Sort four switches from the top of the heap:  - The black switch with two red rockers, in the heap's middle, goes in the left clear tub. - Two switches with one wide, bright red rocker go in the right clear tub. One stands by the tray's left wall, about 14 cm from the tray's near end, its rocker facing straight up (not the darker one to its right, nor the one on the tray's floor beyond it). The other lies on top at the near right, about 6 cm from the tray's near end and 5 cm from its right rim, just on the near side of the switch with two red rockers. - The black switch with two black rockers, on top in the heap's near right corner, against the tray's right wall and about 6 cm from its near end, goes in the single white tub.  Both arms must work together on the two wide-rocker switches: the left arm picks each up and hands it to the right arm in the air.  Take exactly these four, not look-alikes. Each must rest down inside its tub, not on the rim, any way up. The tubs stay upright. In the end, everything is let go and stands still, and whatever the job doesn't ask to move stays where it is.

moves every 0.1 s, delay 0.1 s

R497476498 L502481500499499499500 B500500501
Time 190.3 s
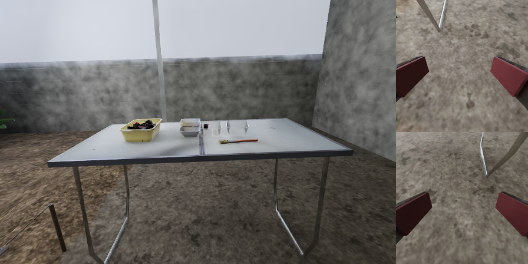C517 R604697390499567574600497503092e610659258 L394708374499568574600500501092e390661242 E500515

R492453494498500500500 L505460502498497497500
R491443495498500500495 L506452503497497496494
R490443495498500501495 L505452502497497496494
R490444495499500501495 L505452502497497497494
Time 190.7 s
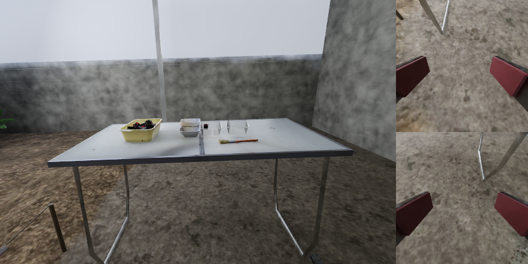C517 R602676388500569572600498503088e609657264 L395692373499571570600496506088e390661247 E500515

R491444495499500500500 L506453502497497497500
R491443495498500500500 L506452503498497497495
R491443495 L506452503497496496500
R491443496499500501495 L506452503497496496494
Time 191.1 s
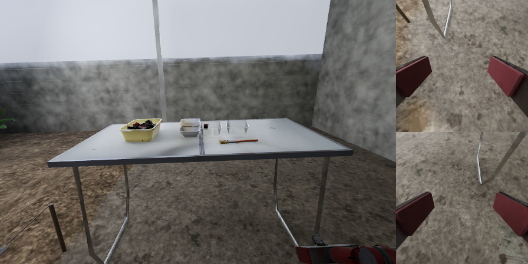C517 R599652386500571570600498502085e608652278 L397673373498576565599492512082e393659259 E500515

R491443496498500500495 L506451503498497497495
R491442496498500500495 L506452502498497497495
R491443496 L506452502497497497495
R490443496499499501500 L506451502497497497494
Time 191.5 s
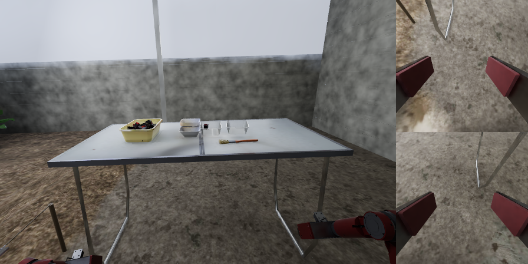C517 R596628384500573568600498502078e606641296 L399655373498579561598489517075e398654276 E500515

R491443497498499500500 L506451502498497497495
R491442497498500500495 L507451502498496497495
R491442497499500500495 L507451501497496497500
R491443498499500500495 L506451501497497497494
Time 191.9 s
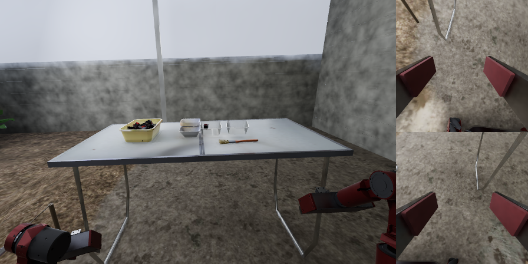C517 R594604383500575566600499502073e603623315 L402635373498582557596486523070e402643294 E500515

R491443498 L506451502498497497495
R491443498498500500500 L506451502498497497494
R491443498 L506451501497497497495
R491448498505500500495 L506452501497496497495
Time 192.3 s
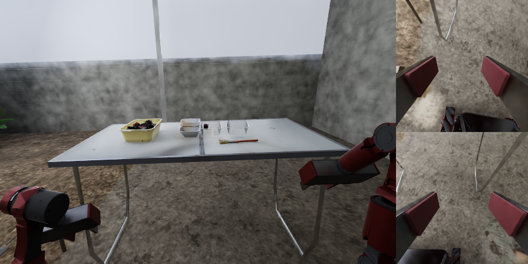C517 R592580383501576565600498501070e596603326 L404616374499585553595483528063e407629309 E500515

R489471496500500502495e444467495 L505469500499498498495
R496487499495499501500e472475496 L503488500
R493477499501500501500 L503479499498499499500
R495477499500500500500 L503478500
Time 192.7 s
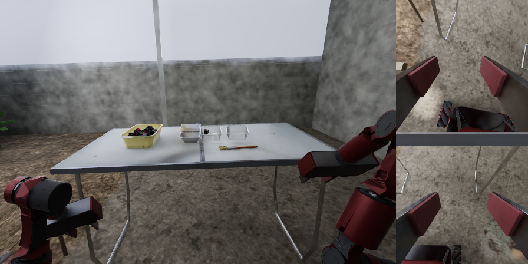C517 R588582386500576565600499501066e578603330 L404620377499586550593483531059e408631316 E500515

R496488499496500500500 L502487501
R495477499501500500500 L503479499499498498500
R496477499500500500500 L503479499
R497487499496499500500 L502488500
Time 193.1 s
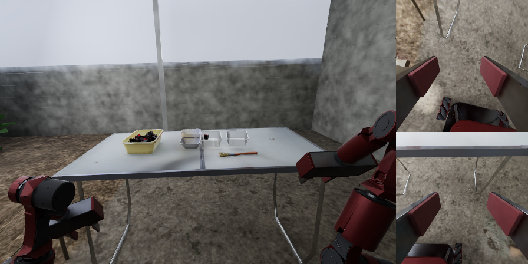C516 R588578385500576564600499501066e578599329 L406616375499586550592481534059e410627313 E500515

R495477499501500500500 L503478499498499499500
R495477499500500500500 L503478500
R497487499496499500500 L502487501
R496476499502500500494 L503478499499498499493
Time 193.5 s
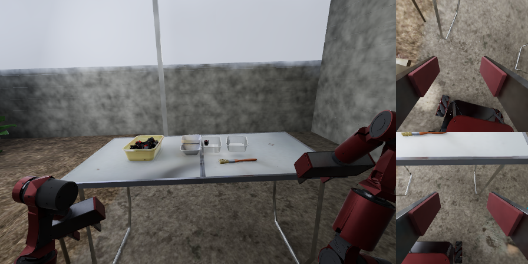C517 R586582384500578562600499501066e576601328 L406623376500588548592481535059e410630313 E500515

R495477499500500500494 L503478500499498499493
R497487499496500500500 L502488501
R495477500502500500500 L503479499498499499500
R495477500500500500500 L503478499
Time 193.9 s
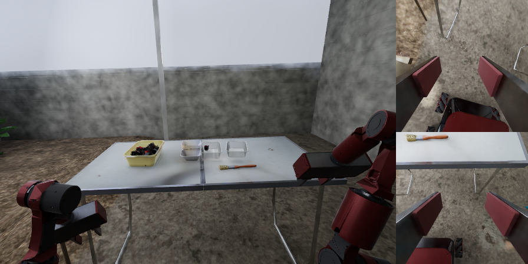C517 R587582382501578563600499499061e577601326 L408625376500589545591482537053e411631312 E500515

R497488499496499500500 L502487501
R496477499502500500500 L503478499499498499495
R495477499500500501500 L503479500499498499495
R497487500496499501500 L502488501
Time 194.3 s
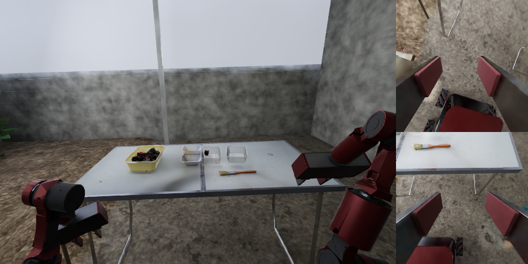C516 R585580385500578562600499501061e575599328 L407624376499589545590481540050e412630311 E500515

R495476500502500500500 L503478499498499498500
R495477499500500500500 L503478499
R497487499496500500500 L502487501
R496477500502500500495 L503478499499498499500
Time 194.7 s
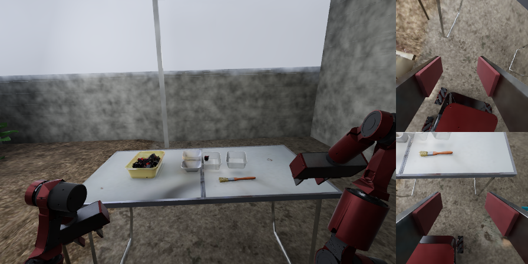C517 R588583385500580560600500500061e578600328 L412629377500590543589481541050e417631312 E500515

R496477500500500500495 L503478500
R497487499496500500500 L502488501
R495477499501500500500 L503478499498498499500
R495477500500499500500 L503479500
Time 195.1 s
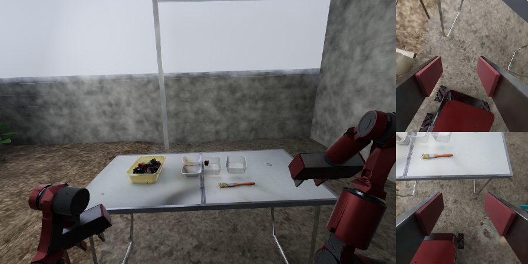C516 R584579383501580560600500499056e574596326 L409627375499592540588481544050e414629309 E500515

R497487500496499500500 L502488501
R495477500502500500500 L503478499499499499493
R495477499500500500500 L503478500499499499493
R497487499496500500500 L502487501
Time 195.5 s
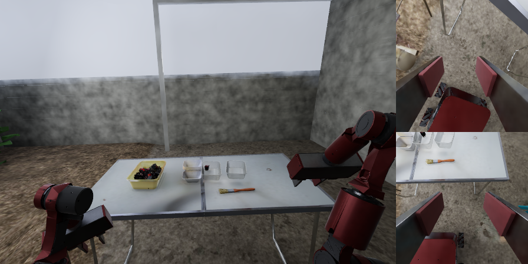C516 R583579381502580560600499498056e572596324 L410627376500591541588480544044e414629308 E500515

R496477500501500500500 L503478499498498499500
R496477500500500500500 L503478500
R497487500496500500500 L503488501
R495477500502500500494 L504478499499499499495
